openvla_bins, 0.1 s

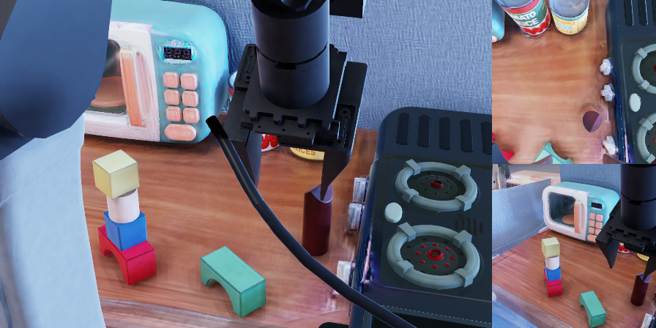R 38 17 688, 9 55 83, 97 14 -20, 59. Camera 499, 0 -83 -55

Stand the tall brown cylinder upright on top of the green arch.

135 127 129 128 128 128 204
